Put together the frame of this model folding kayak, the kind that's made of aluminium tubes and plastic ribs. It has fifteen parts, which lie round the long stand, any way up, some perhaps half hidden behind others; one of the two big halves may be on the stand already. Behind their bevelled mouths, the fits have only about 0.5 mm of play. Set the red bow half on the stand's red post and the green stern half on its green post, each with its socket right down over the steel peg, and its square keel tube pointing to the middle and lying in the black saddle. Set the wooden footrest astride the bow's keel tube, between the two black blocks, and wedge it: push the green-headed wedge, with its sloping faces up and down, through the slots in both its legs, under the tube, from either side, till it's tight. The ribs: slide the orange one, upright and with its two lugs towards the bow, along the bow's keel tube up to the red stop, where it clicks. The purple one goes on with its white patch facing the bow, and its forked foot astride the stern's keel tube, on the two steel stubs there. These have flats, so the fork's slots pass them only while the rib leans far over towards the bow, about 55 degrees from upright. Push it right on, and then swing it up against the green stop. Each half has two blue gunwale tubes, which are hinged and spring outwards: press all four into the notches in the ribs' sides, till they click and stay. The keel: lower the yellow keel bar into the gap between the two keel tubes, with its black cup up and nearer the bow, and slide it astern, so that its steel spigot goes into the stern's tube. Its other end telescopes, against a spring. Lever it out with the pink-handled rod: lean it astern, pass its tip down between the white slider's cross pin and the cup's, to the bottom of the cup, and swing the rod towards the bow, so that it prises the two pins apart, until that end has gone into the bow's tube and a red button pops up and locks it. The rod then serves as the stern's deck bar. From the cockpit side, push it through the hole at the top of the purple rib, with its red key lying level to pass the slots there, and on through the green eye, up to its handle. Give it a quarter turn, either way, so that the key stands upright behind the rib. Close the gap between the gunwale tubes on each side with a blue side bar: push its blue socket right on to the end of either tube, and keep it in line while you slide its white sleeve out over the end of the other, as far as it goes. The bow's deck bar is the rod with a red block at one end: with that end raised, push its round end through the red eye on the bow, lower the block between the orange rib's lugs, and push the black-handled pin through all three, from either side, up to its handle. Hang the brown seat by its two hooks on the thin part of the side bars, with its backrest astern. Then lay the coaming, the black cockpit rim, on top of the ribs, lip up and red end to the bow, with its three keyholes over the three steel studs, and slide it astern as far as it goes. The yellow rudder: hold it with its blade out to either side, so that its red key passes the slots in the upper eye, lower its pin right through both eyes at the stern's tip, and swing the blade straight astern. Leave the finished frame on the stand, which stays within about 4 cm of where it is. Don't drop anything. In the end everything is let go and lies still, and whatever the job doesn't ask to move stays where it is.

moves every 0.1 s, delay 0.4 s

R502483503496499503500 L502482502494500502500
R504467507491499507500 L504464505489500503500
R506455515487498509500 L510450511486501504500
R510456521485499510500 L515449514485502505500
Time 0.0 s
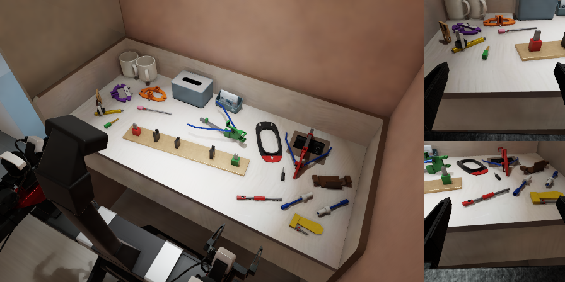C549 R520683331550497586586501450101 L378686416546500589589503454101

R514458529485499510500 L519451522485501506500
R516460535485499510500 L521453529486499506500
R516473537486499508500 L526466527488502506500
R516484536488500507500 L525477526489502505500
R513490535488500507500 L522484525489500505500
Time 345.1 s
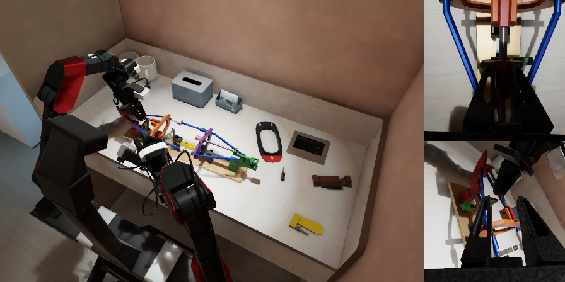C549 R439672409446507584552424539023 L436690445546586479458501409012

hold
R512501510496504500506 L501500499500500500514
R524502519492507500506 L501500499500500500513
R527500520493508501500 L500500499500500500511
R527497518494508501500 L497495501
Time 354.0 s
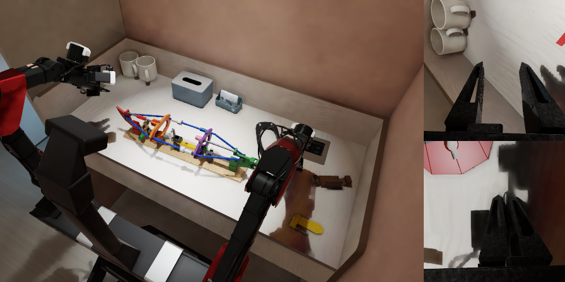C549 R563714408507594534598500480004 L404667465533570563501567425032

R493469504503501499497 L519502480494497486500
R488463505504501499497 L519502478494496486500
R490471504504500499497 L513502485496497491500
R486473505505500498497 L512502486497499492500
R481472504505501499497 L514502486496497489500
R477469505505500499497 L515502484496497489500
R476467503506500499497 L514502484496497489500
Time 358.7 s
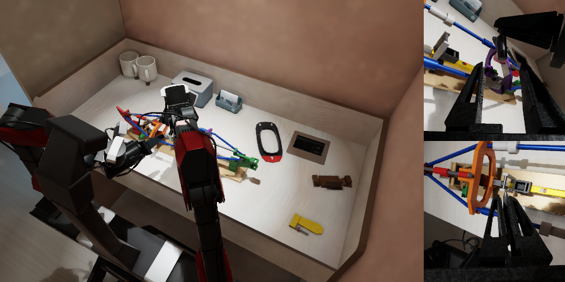C549 R468672423477571567588544483004 L460672409565509575558430458032

L503501502
hold
L502501499
L502501499
L502501499
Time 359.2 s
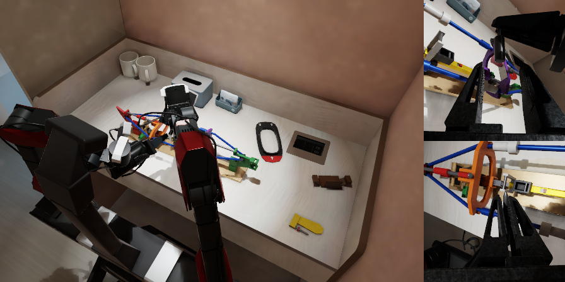C549 R468672423477570567588544483004 L462672410564508576557429459032

hold
hold
hold
hold
L504502505500501502500
L508502509499502503500
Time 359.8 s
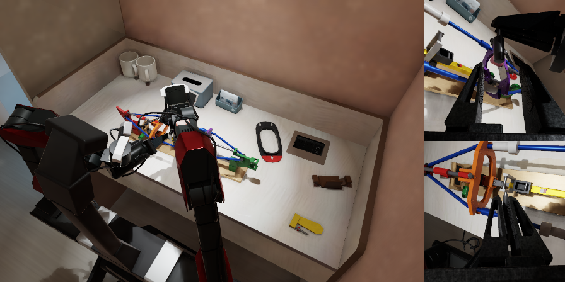C549 R468672423477570567588544483004 L462673410565508576557429459032

L507502512499501503500
L506501510
L505501508500500501500
L505502507
L504501507500500501500
L503501505
L503499505
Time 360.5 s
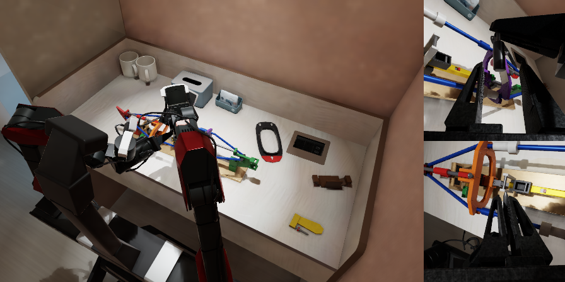C549 R468672423477571567588544483004 L466673414567511574558431457032

L503500505
L502500504
hold
hold
hold
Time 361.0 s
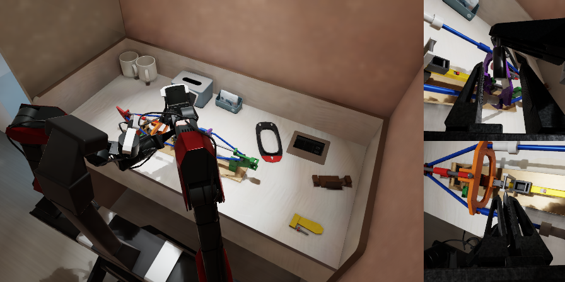C549 R468672423477571567588544483004 L468673416567511573558431457032

hold
L500500500500500500469
L500500500500500500468
L500500500500500500482
L500499499500500499489
L500499499500501499489
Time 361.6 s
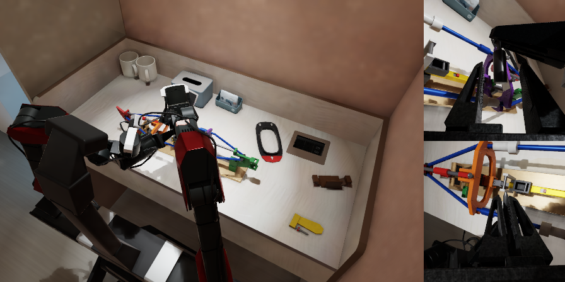C549 R468672423477571567588544483004 L468673416567511574559431457018

L500499500500500499489
hold
hold
hold
hold
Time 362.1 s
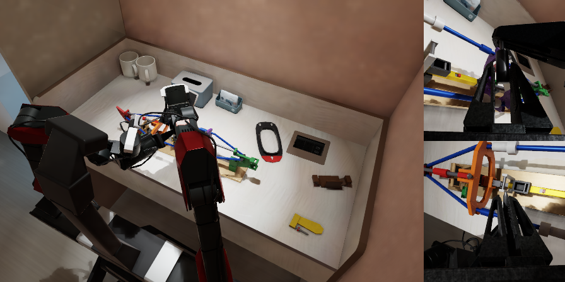C549 R468672423478571567588544483004 L468674417567512574559431457012

R500500499500499500514
R500500500500499500513
R501500500500500500509
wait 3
R503491494
R506482488501500501500
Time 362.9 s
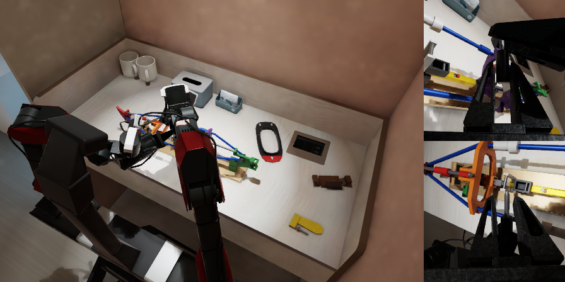C549 R468672423477571567588545484015 L468673417567511574558431457012

R506476486501500503500
R506471486501500505500
R504475493500500510500
R502480499498500513500
R502490507497500514500 L487501506499501505490
R501497513496500514500 L473502513498501509490
R502504513496500511500 L470499516498500508490
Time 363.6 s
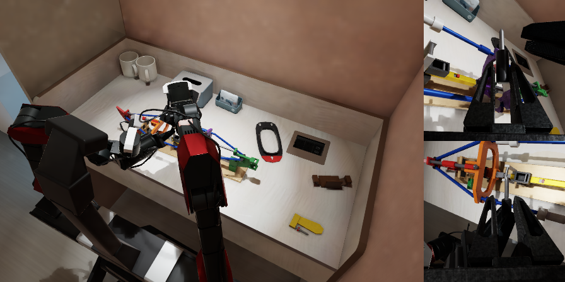C549 R469663418470569566585551484015 L468673417567511574558431457012

R502511516496500510500 L469502514498500508490
R501514519495500511500 L466506513497501510490
R502516521495500510500 L464507513496500510490
R502521522494500509500 L468510512496500509490
R502522520494500509500 L474515509497500509490
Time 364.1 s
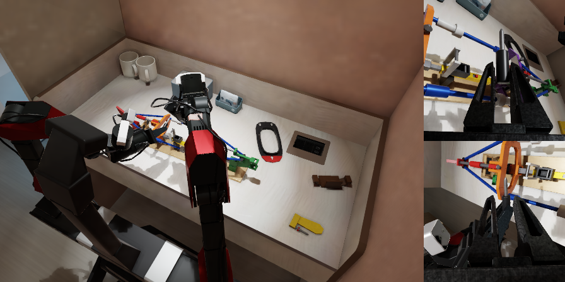C549 R469660421454565561571568482015 L459675421566521572565437458012

R503520518495500507500 L478516508497499509490
R503515513497500505500 L485511505498500506490
R502510509498500503500 L491510504498500504490
R502508506498500502500 L495512503498500503490
R502506505498500502500 L496512503499500503490
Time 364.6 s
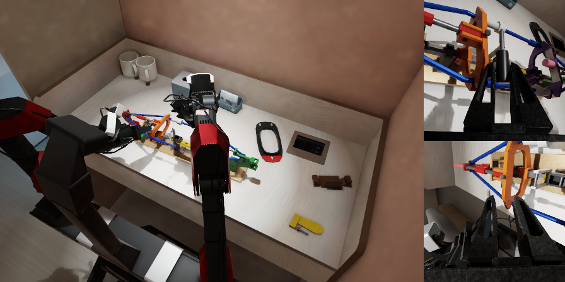C549 R468668430443561555560576477015 L445681425562537569575445462012

R502506504498500502500 L496511502499500503490
R502505503498501502500 L497510502
R502504503 L498508502499500502490
R502502502 L499508501
R502502501 L500508501
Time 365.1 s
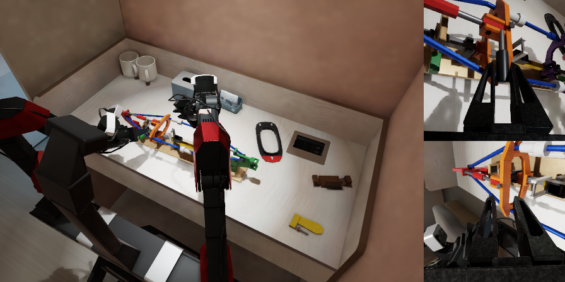C549 R469671433440560553557578476015 L442685427561541568577448463012

L500508500
L499506500
L499503500
hold
hold
